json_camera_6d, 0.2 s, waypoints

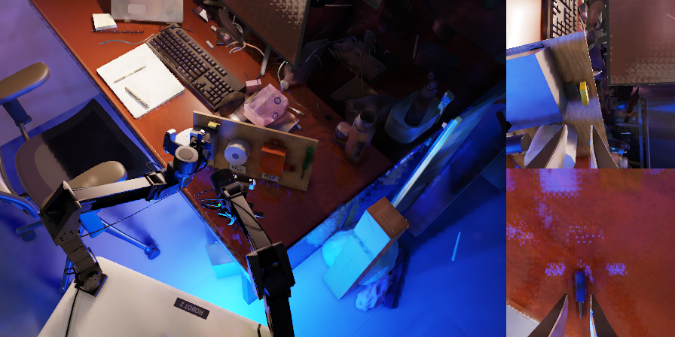R -47 140 1315, 7 27 96, 96 23 -14, 23. L -137 -88 1269, 30 -63 72, 28 -66 -70, 23. Camera 1244, 0 -51 -86
{"right": {"position": [-0.047, 0.140, 1.315], "rotation": [0.255, -0.935, 0.248, 0.964, 0.227, -0.135], "gripper": 0.023}, "left": {"position": [-0.137, -0.088, 1.269], "rotation": [-0.914, -0.406, 0.022, 0.277, -0.663, -0.696], "gripper": 0.023}}

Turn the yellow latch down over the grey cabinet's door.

{"right": {"position": [-0.047, 0.148, 1.320], "rotation": [0.255, -0.927, 0.275, 0.964, 0.224, -0.141], "gripper": 0.022}, "left": {"position": [-0.138, -0.095, 1.276], "rotation": [-0.936, -0.347, 0.058, 0.220, -0.705, -0.675], "gripper": 0.022}}
